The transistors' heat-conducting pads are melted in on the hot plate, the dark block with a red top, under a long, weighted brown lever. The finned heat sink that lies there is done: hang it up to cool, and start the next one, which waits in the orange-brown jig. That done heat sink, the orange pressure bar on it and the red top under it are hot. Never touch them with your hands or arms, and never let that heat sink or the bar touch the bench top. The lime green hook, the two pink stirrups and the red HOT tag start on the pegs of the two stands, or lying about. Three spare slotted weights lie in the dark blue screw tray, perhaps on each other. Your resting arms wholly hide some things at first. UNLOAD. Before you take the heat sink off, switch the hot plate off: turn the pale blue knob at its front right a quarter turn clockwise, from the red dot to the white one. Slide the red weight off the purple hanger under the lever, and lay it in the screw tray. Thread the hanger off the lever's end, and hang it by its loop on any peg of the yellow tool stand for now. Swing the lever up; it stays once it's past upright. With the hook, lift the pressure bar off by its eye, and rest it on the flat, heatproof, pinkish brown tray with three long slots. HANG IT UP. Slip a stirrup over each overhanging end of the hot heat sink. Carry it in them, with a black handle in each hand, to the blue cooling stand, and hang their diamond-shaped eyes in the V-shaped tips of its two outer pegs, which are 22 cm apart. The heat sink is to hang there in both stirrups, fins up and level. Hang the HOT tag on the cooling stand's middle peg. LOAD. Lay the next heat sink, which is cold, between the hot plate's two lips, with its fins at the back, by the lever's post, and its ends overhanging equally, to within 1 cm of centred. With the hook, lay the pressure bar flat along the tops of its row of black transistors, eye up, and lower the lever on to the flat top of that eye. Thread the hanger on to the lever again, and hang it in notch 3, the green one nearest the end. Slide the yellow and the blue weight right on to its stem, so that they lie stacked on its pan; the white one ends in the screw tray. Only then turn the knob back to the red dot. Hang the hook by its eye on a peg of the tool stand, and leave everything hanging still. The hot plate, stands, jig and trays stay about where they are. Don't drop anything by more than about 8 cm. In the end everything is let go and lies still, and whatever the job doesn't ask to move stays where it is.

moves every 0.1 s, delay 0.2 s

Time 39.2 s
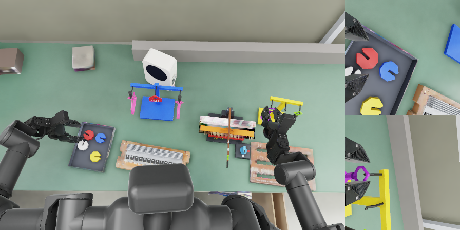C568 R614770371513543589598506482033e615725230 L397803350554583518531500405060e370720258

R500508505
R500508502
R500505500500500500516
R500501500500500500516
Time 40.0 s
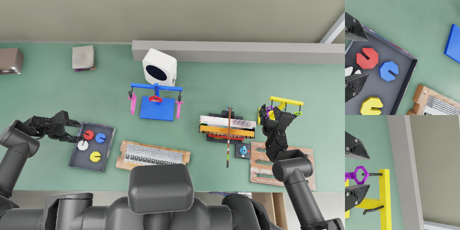C568 R614773374513543589598506483047e615726234 L397803350554583518531500405060e370720258

hold
R499496490
R497491481
R494491475500499498500
R493493474501497496500
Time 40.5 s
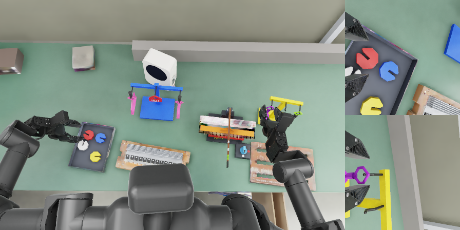C568 R614772372513543589598506483048e615725232 L397803350554583518531500405060e370720258

R488498472503492491500
R484501470504488487500
R480507464504485484500
R479507460505483482500
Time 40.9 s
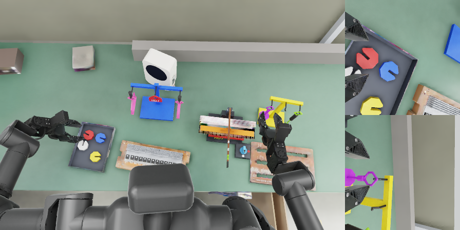C568 R609769362509538592600496492048e613722221 L397803350554583518531500405060e370720258

R478511456505482481500e484488465
R479512455505482481500e484489469
R480515453506482480500
R479515453506481478500
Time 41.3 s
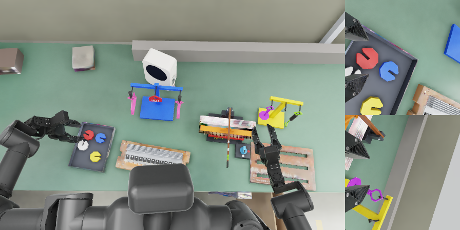C568 R600769348493528596593468516048e608717208 L397803350554583518531500405060e370720258

R479518453505481478500
R479516455506480478500
R480516459507481478500
R480516463507481479500
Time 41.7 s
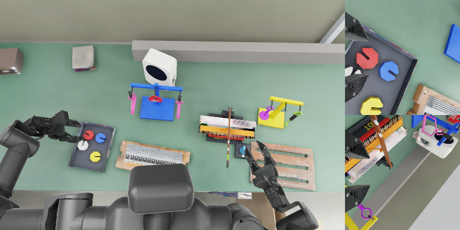C568 R589774329473523593569437536048e605713201 L397803350554583518531500405060e370720258

R479515467507481479500
R478515470507482479500e492504494
R479513476506484482500e491506494
R481511482506486484500
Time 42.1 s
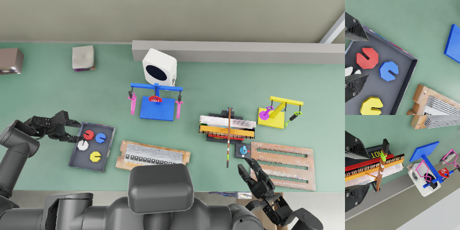C568 R578781313453526584533416544048e604712200 L397803350554583518531500405060e370720258

R486506490506490489500
R490502494504494493500
R495500498502497497500
R499498501
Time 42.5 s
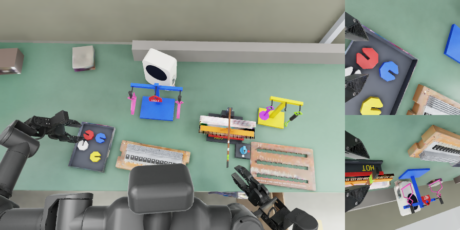C568 R571787306444531577507409542048e601714198 L397803350554583518531500405060e370720258

hold
hold
R496502507
R491504513
R485507519
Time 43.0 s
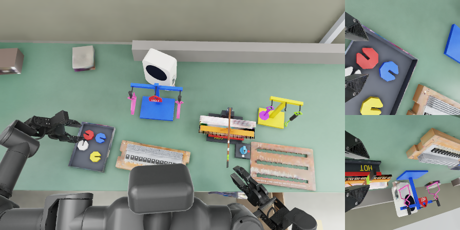C568 R570787306443531576505409541048e601715198 L397803350554583518531500405060e370720258

R481508523
R483505521
R486502517
R491495511499500500500
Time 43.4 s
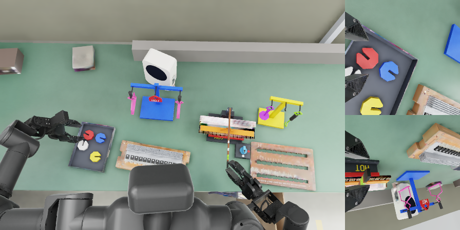C568 R565790313444531576504409541048e601719201 L397803350554583518531500405060e370720258

R494488506497500500500
R498475504495500500500
R500466503493500501500
R501458507492499500500
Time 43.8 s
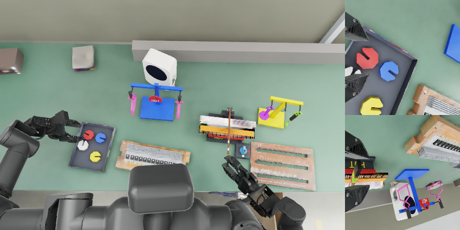C568 R562787317444534575505410544048e602720202 L397803350554583518531500405060e370720258

R502455510491499500500
R502454514491499500500
R502455517491499500500
R501457521492499500500
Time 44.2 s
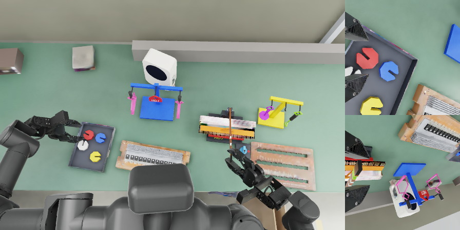C568 R562770321443542570507417555048e605710201 L397803350554583518531500405060e370720258

R502458524492499500500
R502460529491499500500
R502462532491499499500
R502464535492499499500
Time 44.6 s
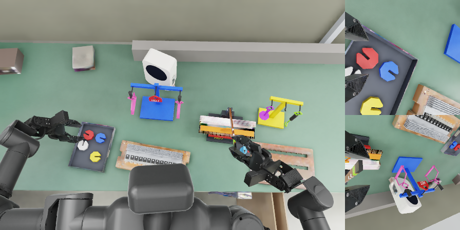C568 R564753330442551563509426567048e612704207 L397803350554583518531500405060e370720258

R502466538493499500500e521498544
R504470541492499500500e520496550
R505471544492500500500
R505475546492500500500
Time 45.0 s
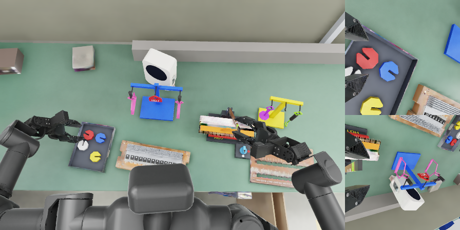C568 R565741344441559555509437577048e620701223 L397803350554583518531500405060e370720258

R504479547492500500500
R505484548491500500500
R505487548491500500500
R506493548491500500500
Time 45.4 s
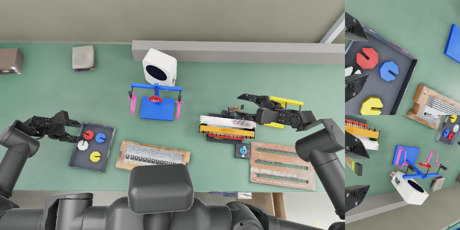C568 R566732362440565546509448585048e626694246 L397803350554583518531500405060e370720258

R506497548491500501500
R505502541492500501500
R505506533493500500500
R504507522494500500500
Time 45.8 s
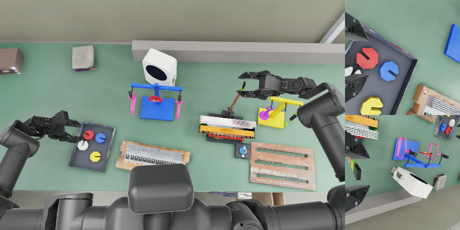C568 R568729381439569538510459591048e623685269 L397803350554583518531500405060e370720258

R503506516496500500500
R501504507
R500503501
R500502499
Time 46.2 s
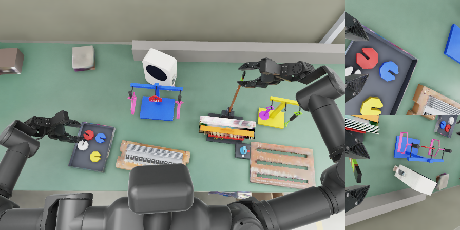C568 R569730390438571533510465593048e619682281 L397803350554583518531500405060e370720258

R500502499
R500502499
hold
hold
hold
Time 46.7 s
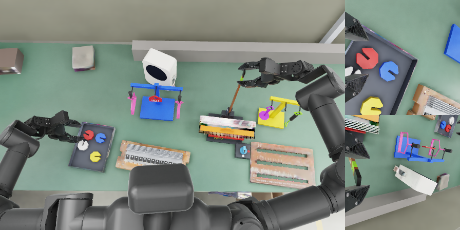C568 R569730390438572533510466593048e619682281 L397803350554583518531500405060e370720258

hold
hold
hold
hold
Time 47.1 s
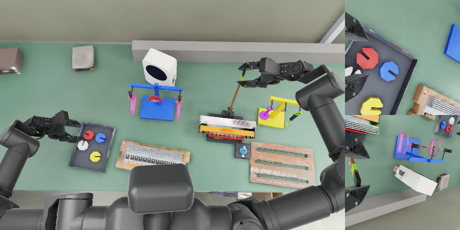C568 R569730390438572533510466593048e619682281 L397803350554583518531500405060e370720258

hold
R506493497
R512486494
R519477492
R522473492
R519480494502503500500
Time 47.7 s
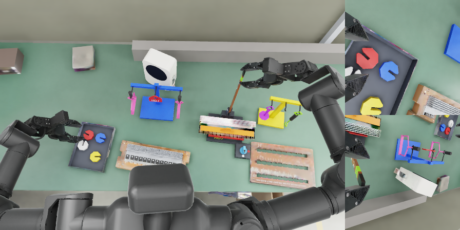C568 R572728387438572531509467594048e619681279 L397803350554583518531500405060e370720258

R515490495502505501500
R515503492501509503500
R520512490502513505500
R529524481502519507500
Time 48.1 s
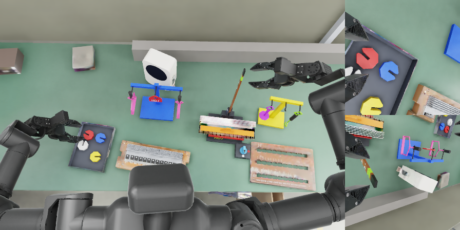C568 R579723384440571535515467593048e622683273 L397803350554583518531500405060e370720258

R536533473501525509500
R538538467501527510495
R536537465501527510495
R537538465501527510494
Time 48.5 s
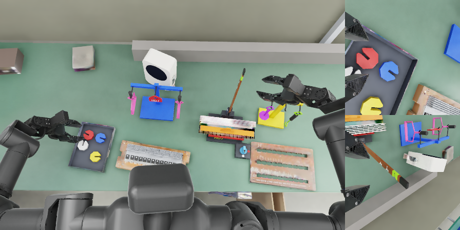C568 R592733377446564555546467583048e626691254 L397803350554583518531500405060e370720258

R537538465501527510500
R538539466501528510495e481532448
R539539469501528510500e478533454
R538537477502528511495
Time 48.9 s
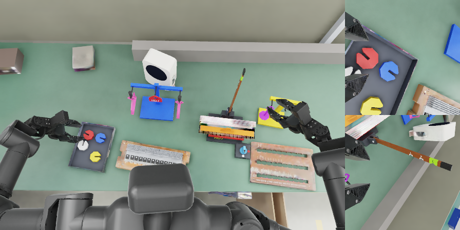C568 R609749364465557575579475556042e623702230 L397803350554583518531500405060e370720258

R540537482502529510500
R540537489502528510500
R539536496502526510500
R536531505502523508500
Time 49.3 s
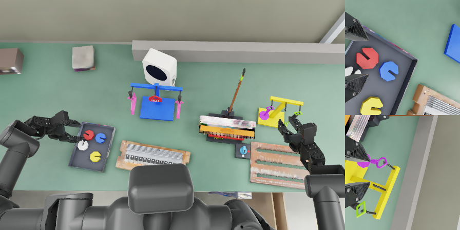C568 R628767354494551586598489513037e615715218 L397803350554583518531500405060e370720258

R530525510502520507500
R520515511502513505500
R514510509501508503500
R508503505501505502500e496511506
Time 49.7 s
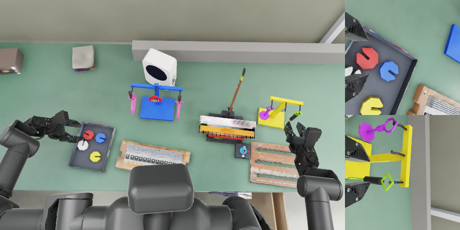C568 R640777356513550585599498487037e612723220 L397803350554583518531500405060e370720258

R502499503e496508502
R501497501
R500497501
R500498501
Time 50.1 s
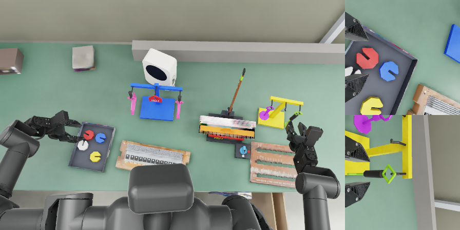C568 R643779357516551585598500481037e611727222 L397803350554583518531500405060e370720258

R500498501
R500498501
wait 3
R502505509501500499500
R503510518502501499500
R502513520
R502511519501501500500
R503509517
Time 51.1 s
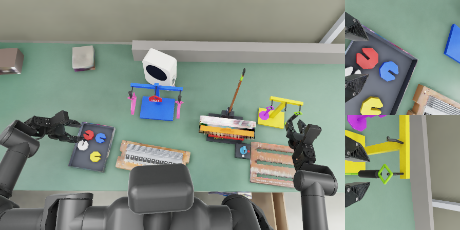C568 R643781362517548586598500480037e611729226 L397803350554583518531500405060e370720258

R502510515
R502505509500500500464
R501502504500500500464
R500501501500500500475
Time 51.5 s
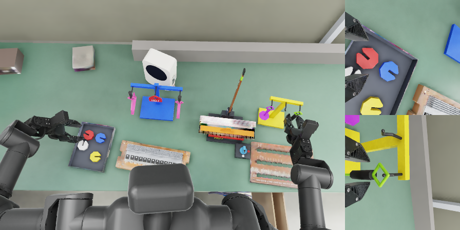C568 R645785368518548586598500479031e611731232 L397803350554583518531500405060e370720258

R500502500499500500485
R500502499499500500484
R500502500499500500484
R500497499
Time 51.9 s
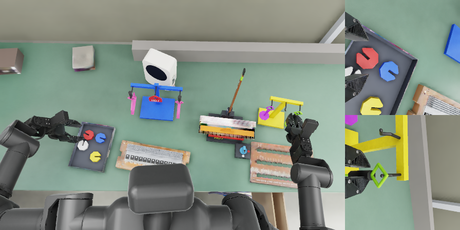C568 R645785369518547586598500479017e611731233 L397803350554583518531500405060e370720258

R500492498
R499490493
R498490489
R497496482
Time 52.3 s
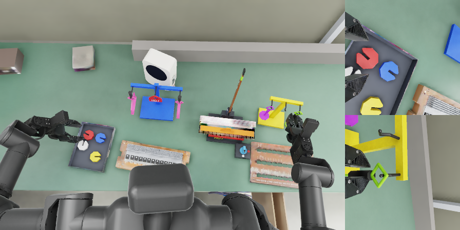C568 R644783368518548586598500479017e612731232 L397803350554583518531500405060e370720258

R497499479
R499500486
R500499495
R500497500
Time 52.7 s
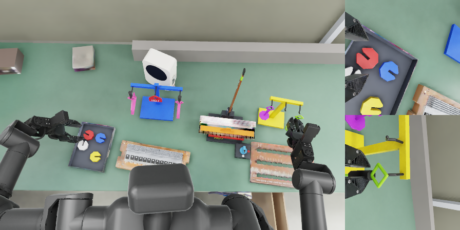C568 R643782362518548586598500479017e611729226 L397803350554583518531500405060e370720258

R499498500
hold
hold
hold
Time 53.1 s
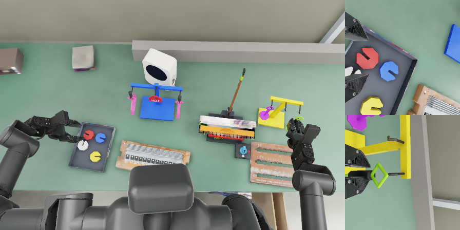C568 R643782361518548586598500479017e611729225 L397803350554583518531500405060e370720258

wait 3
R492495497
R484491494500499500490
R470485487
R459481482499498500490
R448480480
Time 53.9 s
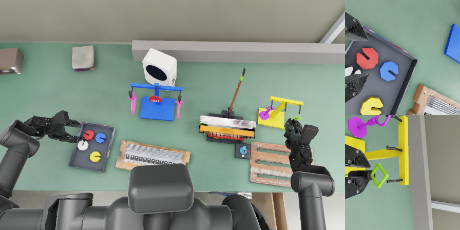C568 R638778359518548586598500480017e609729222 L397803350554583518531500405060e370720258

R445480480499498500490
R440485481499497500490
R440488484499497500490e485506484
R437495487499497501490e485511491
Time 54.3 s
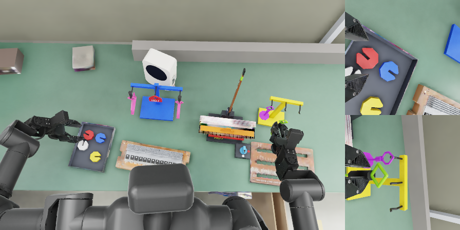C568 R618770352516549586598500482017e605727213 L397803350554583518531500405060e370720258

R435497491499497501490
R434503496499497501490
R434507500499496501490
R442510504499496501490
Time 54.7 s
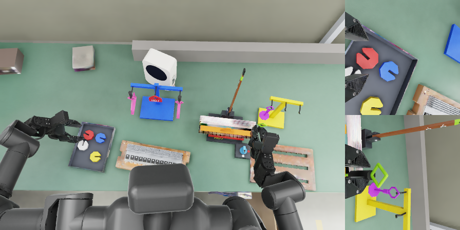C568 R594768347514550586599499485017e601731210 L397803350554583518531500405060e370720258

R451509507500497501490
R466507507
R476506505500498501490
R489503503
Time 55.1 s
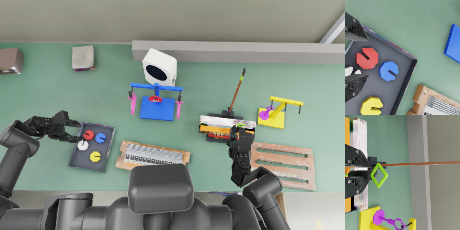C568 R573771348511551586599500488017e599737216 L397803350554583518531500405060e370720258

R497503500
hold
hold
hold
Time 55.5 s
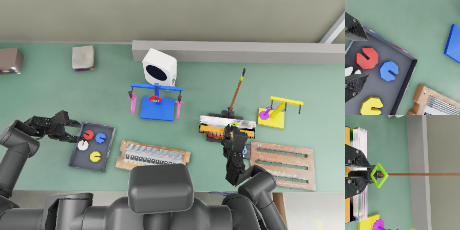C568 R569772349509550586599500489017e599740219 L397803350554583518531500405060e370720258

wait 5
R501499505501500500490
R501499510502499500490
R501497512
R501497511
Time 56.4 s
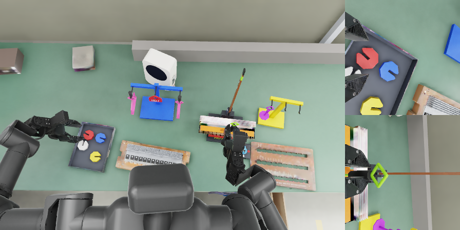C568 R569773350509550586599500489017e599740219 L397803350554583518531500405060e370720258

R500495511
R500493510
R500491507
R501489504
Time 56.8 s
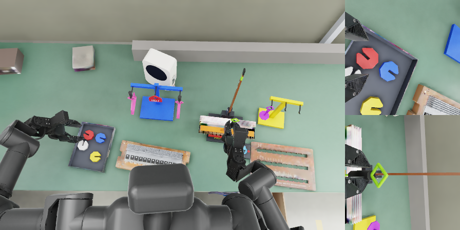C568 R569772354508550586599501490017e599741223 L397803350554583518531500405060e370720258

R502485503
R501481502
R500477502
R500475503
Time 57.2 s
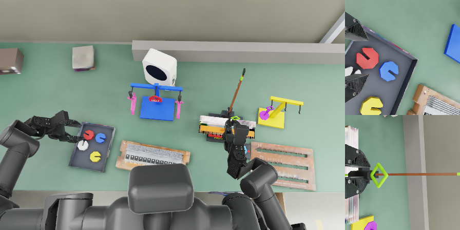C568 R569769355508551586599501490017e600742226 L397803350554583518531500405060e370720258

R501473504
R502472504
R502481503
R502489503
